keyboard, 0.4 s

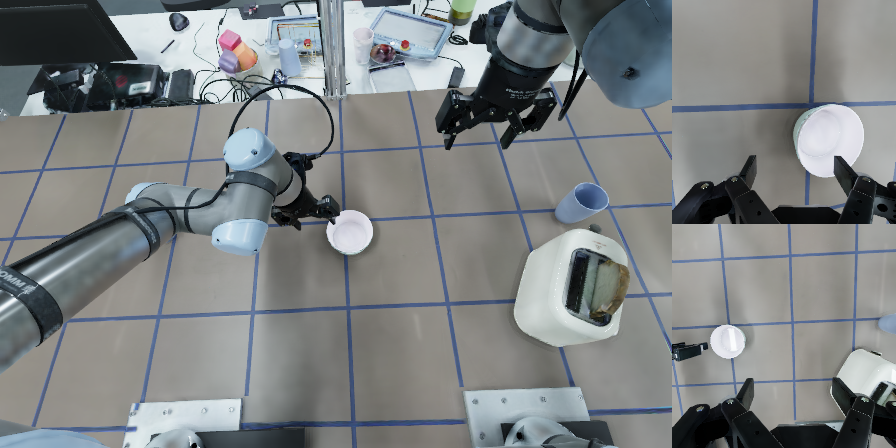R 206 425 330, -2 100 0, 100 2 0, 87. L -82 694 317, 26 97 1, 97 -26 4, 85. Camera 799, -5 91 41, 100 5 0

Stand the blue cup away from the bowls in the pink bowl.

L> z3
